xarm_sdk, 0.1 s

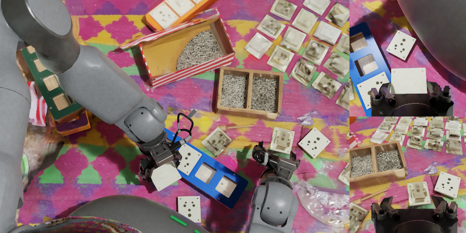R 526 -87 93, 65 16 -74, 24 -97 0, 83. L 282 136 99, -12 -24 -96, -90 43 1, 75. Camera 118 -9 1304, 25 17 -95, 55 -83 0
right.set_servo_cartesian([526.0, -86.7, 93.2, -179.9, -42.0, 13.6])
right.set_gripper_position(731)
left.set_servo_cartesian([282.1, 136.5, 99.3, 179.6, -15.7, -115.4])
left.set_gripper_position(661)

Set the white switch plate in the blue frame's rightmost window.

right.set_servo_cartesian([534.2, -97.2, 91.1, -180.1, -40.4, 11.0])
right.set_gripper_position(729)
left.set_servo_cartesian([292.5, 117.4, 99.9, 179.9, -15.9, -112.5])
left.set_gripper_position(434)
